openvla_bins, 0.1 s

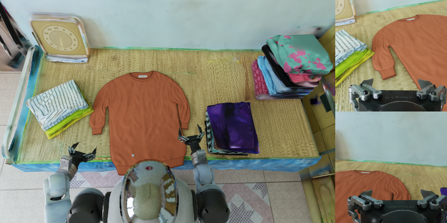R 115 78 1233, -20 -76 62, 98 -16 12, 103. L -428 180 1166, 11 -43 90, 96 28 2, 97. Camera 1318, 6 -40 -91

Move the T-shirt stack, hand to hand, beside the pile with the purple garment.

128 128 128 128 128 128 255 122 123 134 119 117 133 197
